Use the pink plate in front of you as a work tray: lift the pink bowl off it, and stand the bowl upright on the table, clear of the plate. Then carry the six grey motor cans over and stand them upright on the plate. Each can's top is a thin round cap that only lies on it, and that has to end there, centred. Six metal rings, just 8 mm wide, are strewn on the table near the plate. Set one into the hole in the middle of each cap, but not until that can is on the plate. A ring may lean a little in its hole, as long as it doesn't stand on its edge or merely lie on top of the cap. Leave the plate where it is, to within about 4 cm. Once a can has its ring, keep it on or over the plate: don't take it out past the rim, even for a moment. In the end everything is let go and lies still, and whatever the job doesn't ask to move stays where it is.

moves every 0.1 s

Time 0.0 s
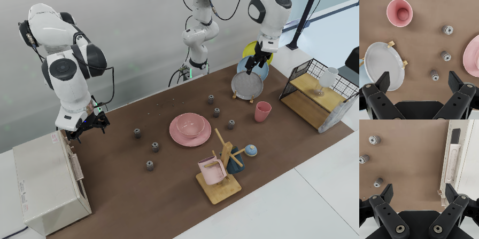C551 R422693380494600505414497449088e368639479 L592697483492600504421496438087e543639586

R507504507500504499465
R514508514500508497465
R523514523499511496467
R530518531499511495484
R526515532499510495500
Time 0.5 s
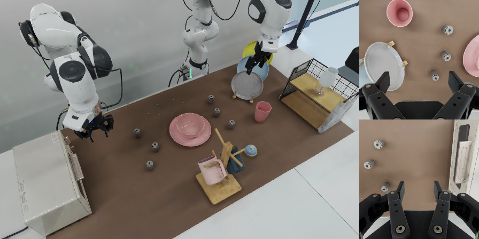C551 R428698384496600505409498458053e368639481 L592697483492600504421496438087e543639586

R526514536499509495500
R526513537499509495500
R528515539499509494500
R520511532499507495500
R520512532499507495500
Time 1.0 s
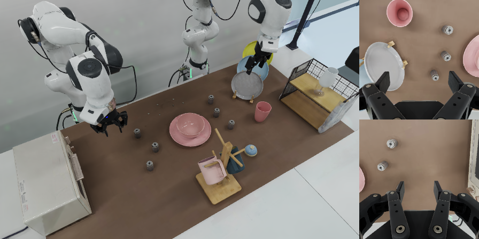C551 R438704394499600504406501466053e367638486 L592697483492600504421496438087e543639586

R522512533499508495500
R527515536499509495500
R520511530499507496500
R520511531499508496500
R522512532499508495500
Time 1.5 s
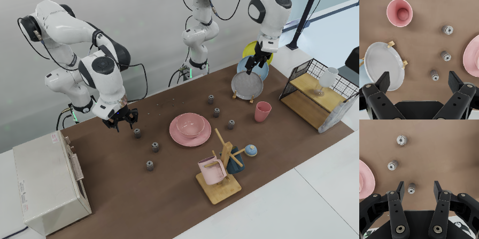C551 R447709403502600504403503474053e366637489 L592697483492600504421496438087e543639586

R526514536499509494500
R519510530499507495500
R519511531499508496500
R521511532499509495500
R526513535499509495500
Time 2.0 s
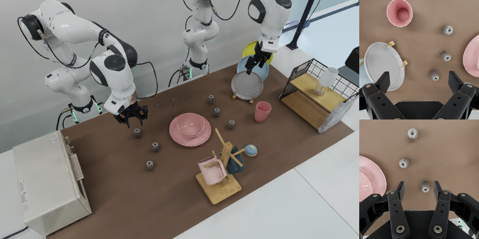C551 R457715413506600502402506483053e365637492 L592697483492600504421496438087e543639586

R519510529499507495500
R519510530500507496500
R521511530500508495500
R525513534499510495500
R519509527499507496500
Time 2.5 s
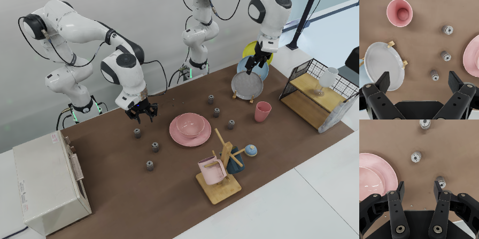C551 R466721423509600501401509491053e366637494 L592697483492600504421496438087e543639586

R519510529499507496500
R521511529500508495500
R525513532500510495500
R519510526500508496500
R521511527500508496500
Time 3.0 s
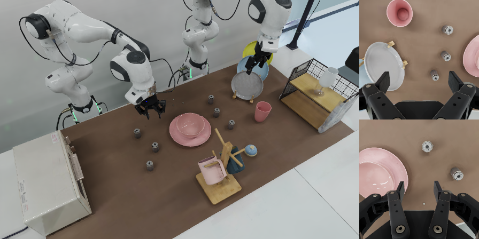C551 R474726433512599500401512500053e367637495 L592697483492600504421496438087e543639586

R524513528500508495500
R529516531500509495500
R522513525500507496500
R524516524500507496500
R526517523500508496500
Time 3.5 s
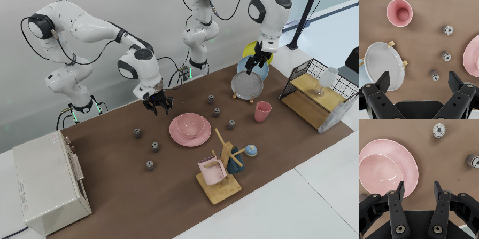C551 R483731443516599498402516508053e369637496 L592697483492600504421496438087e543639586

R530520526500509496500
R523516521500507497500
R523520519499507497500
R523522516499508497500
R523523515498508498500
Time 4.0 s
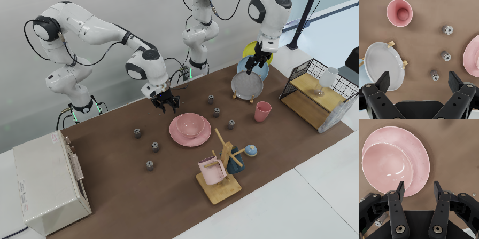C551 R492738452519598497404519518053e373638494 L592697483492600504421496438087e543639586

R518519511498506499500
R515518507498506498500
R513516502498506498500
R511515500497506498500
R509515501497506498500
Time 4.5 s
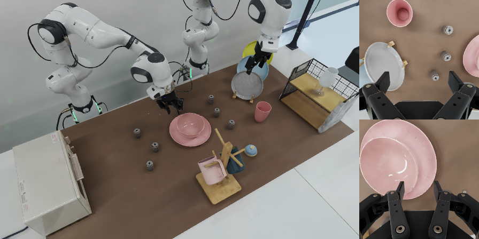C551 R497744455521598496405521525053e377639492 L592697483492600504421496438087e543639586

R508513502497505498500
R506511501498505498500
R505509500498505498500
R504509498498506497500
R504509498497506497500
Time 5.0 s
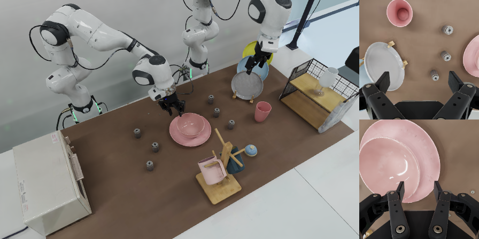C551 R499748455522597494408523531053e379640491 L592697483492600504421496438087e543639586

R503508499497505498500
R502506500498503499500
R502503500
R502501499
R502500498
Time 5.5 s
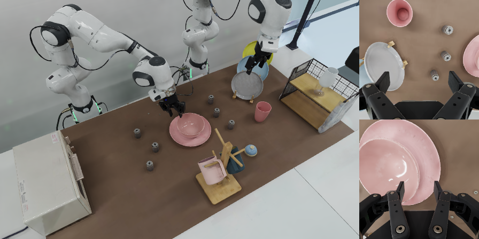C551 R499750455523597493409524534053e380640490 L592697483492600504421496438087e543639586

R502500498
hold
hold
hold
hold
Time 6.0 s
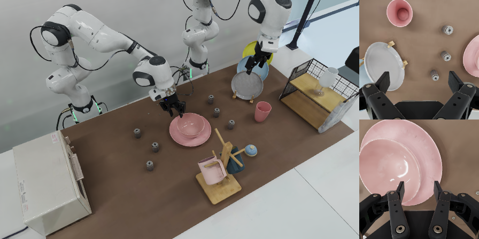C551 R500750455523597492409525534053e380640490 L592697483492600504421496438087e543639586

hold
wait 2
R502510498
R505521497
R507529496
R508534496
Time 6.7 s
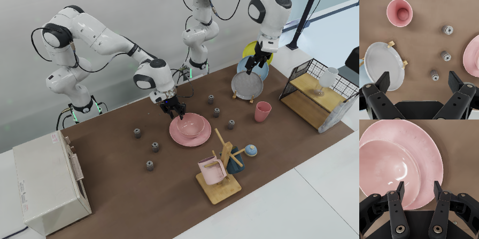C551 R500755455524597491409525534053e382641488 L592697483492600504421496438087e543639586

R507527496
R506519496
R504508496
R503500496
R503497496
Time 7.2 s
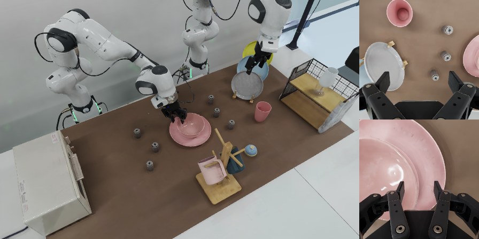C551 R502762455524597492409525534053e386643485 L592697483492600504421496438087e543639586

R503496496
R502497497499501500460
R501498498499501500460
R500500500500500500460
R499500501500500500465
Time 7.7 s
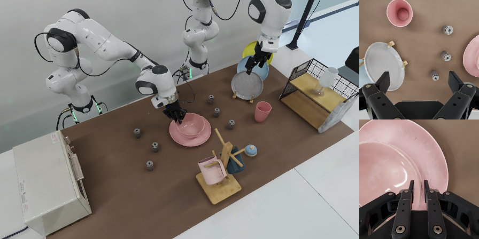C551 R502761453524597491410526534015e386643485 L592697483492600504421496438087e543639586

R500500502500500500481
R500500502500500500489
R500500502500500500494
R500500502500500500494
R499500501500500500494
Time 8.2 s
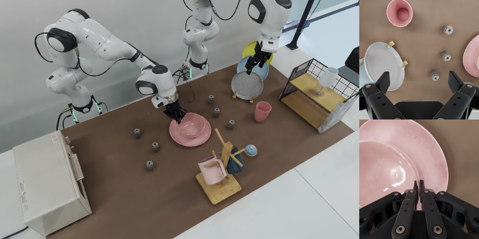C551 R502761454524597491409526534006e386643485 L592697483492600504421496438087e543639586

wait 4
R499493500
R499487500
R499473500
R499459501
R496442500501502500494
R492430500501504500494
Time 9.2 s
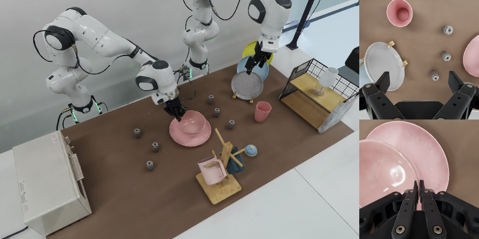C551 R503752452523597490410525536006e383642487 L592697483492600504421496438087e543639586

R478441496501505500494
R466456491501506499494
R457473486501506499494
R450488483502506499494
R446495483502505500494
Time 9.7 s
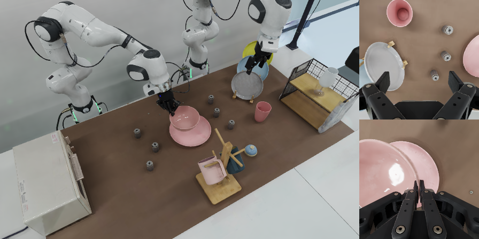C551 R492739447522597488414525544006e372638495 L592697483492600504421496438087e543639586

R445498483501505500494
R446497484501505499494
R447495485501506498494
R447494485500506498494
R447494484500505498494
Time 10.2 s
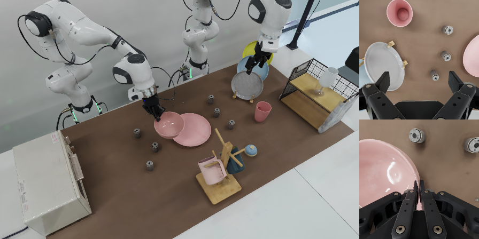C551 R475740439519597486418523552006e363637500 L592697483492600504421496438087e543639586

R448494484500505498494
R448494485500505497494
R449494485500505497494
R449494485500505497494
R449494485500506497494
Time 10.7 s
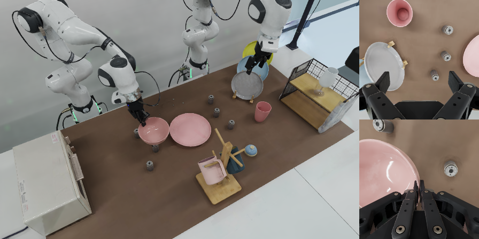C551 R458740431518597485423524559006e354637506 L592697483492600504421496438087e543639586

R449494485500506497494
R450494485500506498494
R450494485500505498494
R450494486500505498494
R449494486499505498494
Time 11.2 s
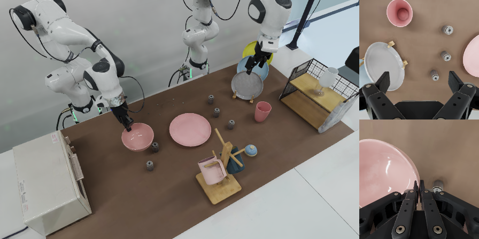C551 R441740423517597483429524566006e348638511 L592697483492600504421496438087e543639586

R449494486499505498494
R449497486499505498494
R449499485499505499494
R450501485499505499494
R460514489498505499495
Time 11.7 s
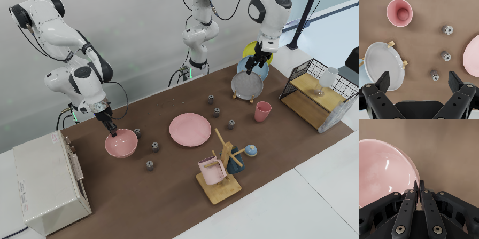C551 R424741416517597483436524573006e344639516 L592697483492600504421496438087e543639586

R470527493498505500494
R479533496497505500494
R487535497497504500494
R492533496498505500494
R496528495498505500494
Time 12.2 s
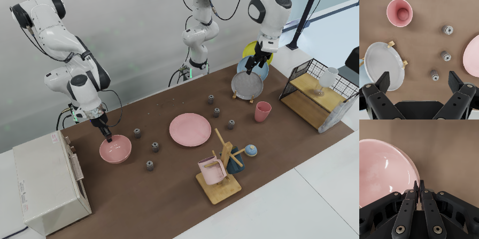C551 R418753416516597481440525576006e345639515 L592697483492600504421496438087e543639586

R498524494498504501494
R499515494498503501494
R499512494
R498509494
R498509494
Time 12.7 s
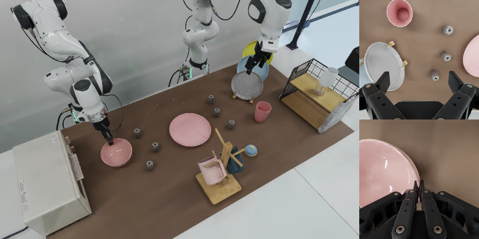C551 R418759416515597481442524578006e349638511 L592697483492600504421496438087e543639586

R497510495
R498511495
R498508495
R498507495
R498506495
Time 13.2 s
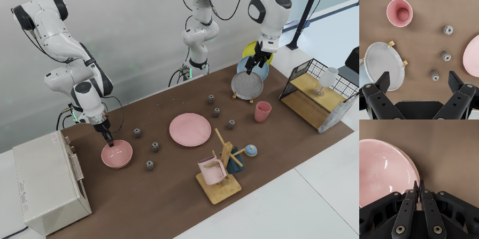C551 R418762416515597481442524578006e350637509 L592697483492600504421496438087e543639586

R498504495
R498503495
R498502495
R498501496
R497501496
R497501496
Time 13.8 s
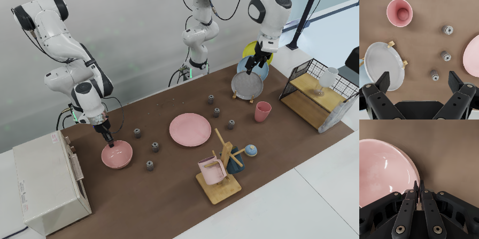C551 R418762415515597480442525578006e351637508 L592697483492600504421496438087e543639586

R498501496
R499501498
hold
hold
hold
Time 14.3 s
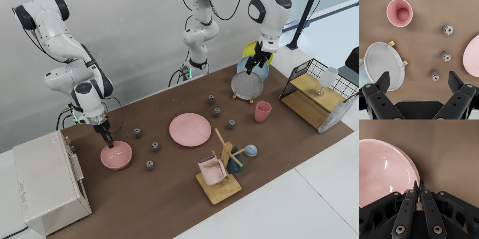C551 R417763415514597479443525578006e352637508 L592697483492600504421496438087e543639586

hold
R500500500501500499534
R500500500501500499534
R500500500501500499534
R500500500501499500521
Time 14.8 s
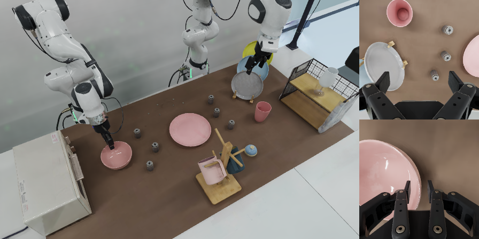C551 R417763415515597479443526578036e352637508 L592697483492600504421496438087e543639586

R500500500500499500508
hold
hold
hold
hold
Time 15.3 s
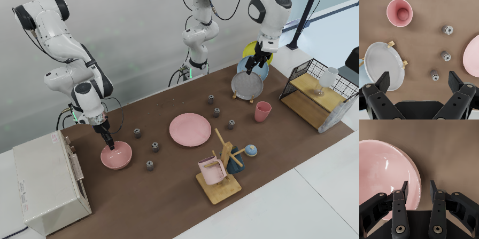C551 R417763414515597479443526578040e352637508 L592697483492600504421496438087e543639586

hold
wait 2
R499490503
R497479506
R495464509
R493450512
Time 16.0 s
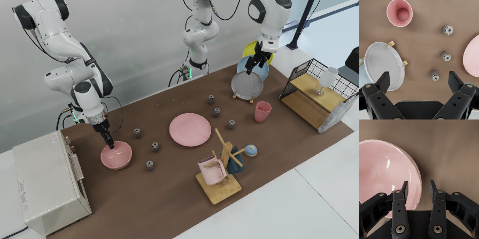C551 R417759415514597480442525578040e351637510 L592697483492600504421496438087e543639586

R506449506501494501500
R518454499501488502500
R526466494502486503500
R535482487503485504500
R540495482504485505500
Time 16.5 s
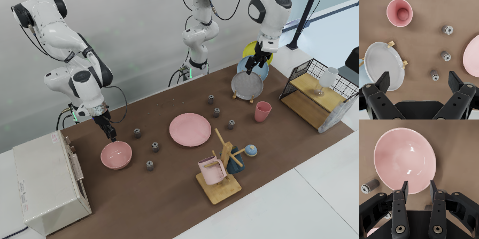C551 R424745414516597481431524568040e348638514 L592697483492600504421496438087e543639586

R544504477504485506500
R547509474505484507500
R548510473505484507500
R548509472505484507500
R534506479503489506500
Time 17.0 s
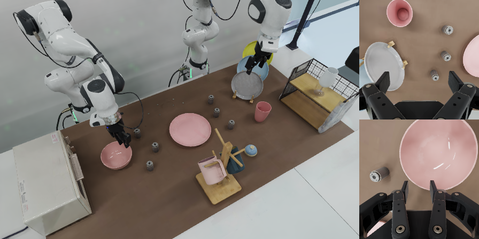C551 R440747406514598488418518554040e359637497 L592697483492600504421496438087e543639586

R534505480503488506522
R535505480502487506522
R539504479502485507521
R542508477502483508508
R541511476502483508500
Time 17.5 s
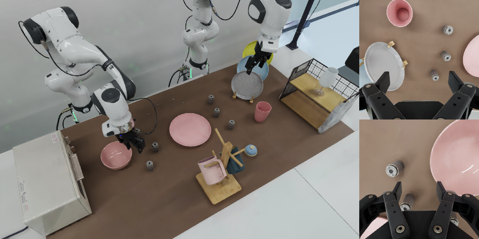C551 R453748400512599494409513539062e370639485 L592697483492600504421496438087e543639586

R536514476502484508500
R525511481501489507500
R519510484500489507500
R514508487500488507500
R512506489500488507500
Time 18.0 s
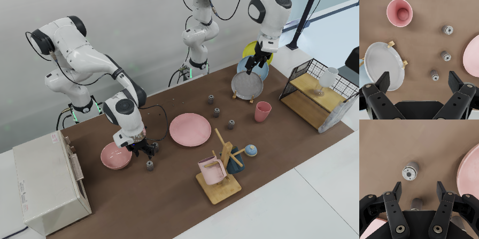C551 R463753395509600498403509525062e379643475 L592697483492600504421496438087e543639586

R511505490500490507500
R509504491499491507500
R506503492499494506500
R505503493499492506500
R504503493499490506500
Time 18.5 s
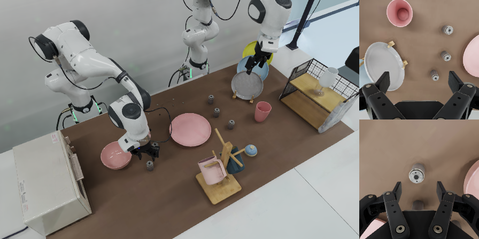C551 R466755393506600500401506515062e383646471 L592697483492600504421496438087e543639586

R505504493500488507500
R505504493500488507500
R504503493499491507500
R502502494499495506500
R500501495498497505500
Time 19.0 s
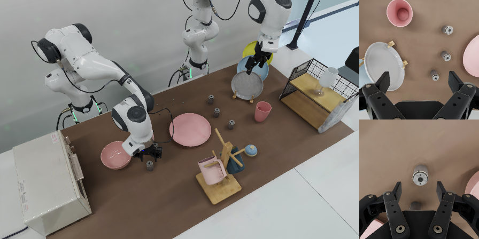C551 R468756392503600502400503504062e385648468 L592697483492600504421496438087e543639586

R498499496498498504500
R498499496498499504500
R498498497498499504500
R498499497498500504500
hold
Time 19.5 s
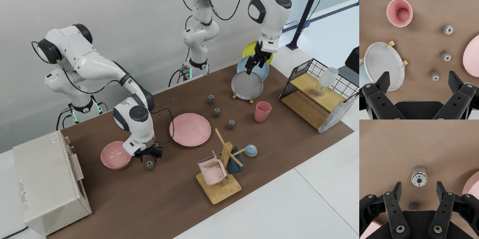C551 R468756391500600500400500502062e386648468 L592697483492600504421496438087e543639586

hold
hold
hold
hold
hold
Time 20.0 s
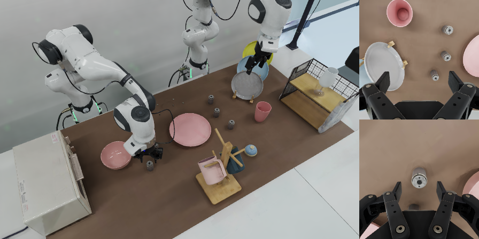C551 R468756391499600500400499503062e386649467 L592697483492600504421496438087e543639586

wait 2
R500508501
R500515501
R500516501
R501519501
R501518500
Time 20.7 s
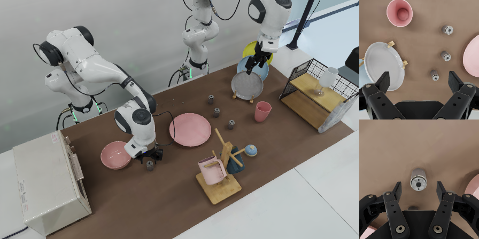C551 R468760391498600501400498503062e387650466 L592697483492600504421496438087e543639586

R501517500
R501515500
R500513501
R500512501
R500512502
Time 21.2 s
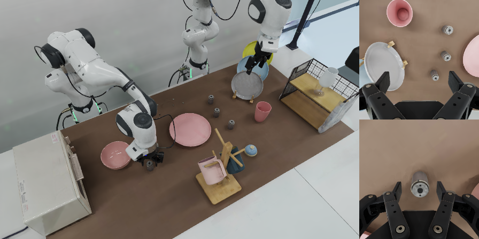C551 R468765391498600501400498503062e389651464 L592697483492600504421496438087e543639586

R499511502
R499508502
R499506501
R499504501
R499503501
R499503501
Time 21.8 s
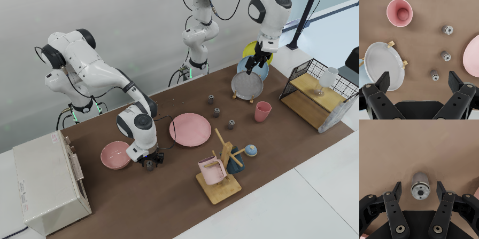C551 R468766391498600501400498503062e389652464 L592697483492600504421496438087e543639586

R499503501
R498503502
R498501502
R498499501
R498497501
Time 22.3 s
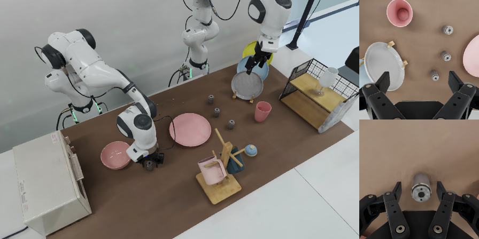C551 R469768391499600500400499503062e389652464 L592697483492600504421496438087e543639586

R498496500
R498496500
R498497501
R498498501
R498499501
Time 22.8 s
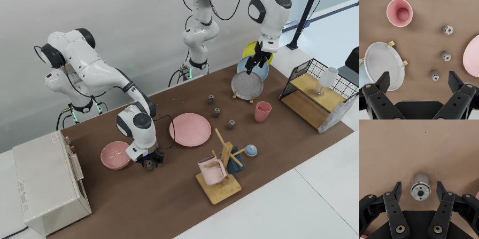C551 R468767391499600500400499503062e389651465 L592697483492600504421496438087e543639586

hold
hold
hold
hold
R500500500501500500460
R500500500501500500460
